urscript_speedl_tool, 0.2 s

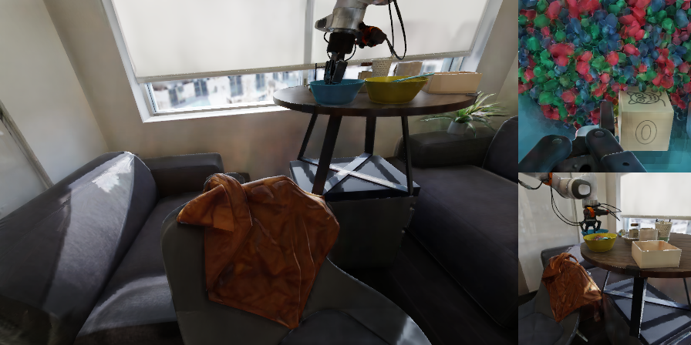R 223 111 730, -16 99 0, -2 -1 -100, 46. Camera 147, -3 48 88, 100 6 0

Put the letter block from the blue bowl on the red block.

speedl(in_tool([0.003, 0.000, 0.003, 0.00, 0.00, 0.00]), a=5)
rq_move(118)
